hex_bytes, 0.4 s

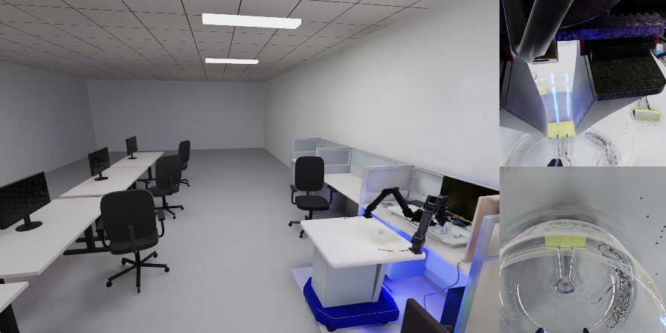R 1668 998 1873, 17 99 -2, 2 -3 -100, 19. L 1621 987 1873, 97 22 -9, -9 -4 -100, 0. Camera 1122, 0 24 97, 100 0 0

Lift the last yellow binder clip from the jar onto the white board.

83880796E7FE74B844C518017FA80380F8017FBFFF
